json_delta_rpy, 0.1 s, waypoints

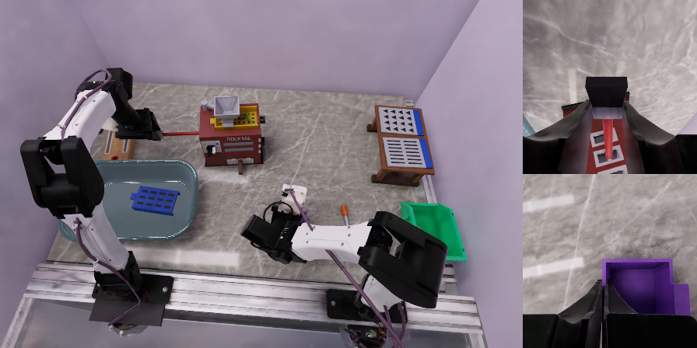R 223 -93 34, 83 -16 -54, -18 -98 1, 3. L 430 326 116, 26 4 -96, 96 13 26, 25. Camera -104 -37 849, 49 3 -87, 7 -100 1

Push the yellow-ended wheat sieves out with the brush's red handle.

{"right": {"position": {"x": 0.7, "y": 2.0, "z": -0.1}, "rotation": {"roll": 0.4, "pitch": -0.2, "yaw": 0.2}, "grip": 0.00}, "left": {"position": {"x": -2.0, "y": -0.2, "z": -0.1}, "rotation": {"roll": 0.0, "pitch": 0.3, "yaw": -0.4}, "grip": 0.00}}
